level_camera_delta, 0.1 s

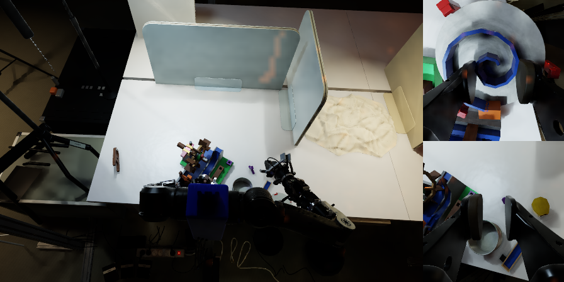R 269 1036 456, -26 58 77, 94 33 7, 24. L 19 1231 352, 23 97 -8, -39 2 -92, 44. Camera 1278, 1 88 48, 100 -1 0

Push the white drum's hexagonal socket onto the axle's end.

R500500500500500500499 L501503496500501499486
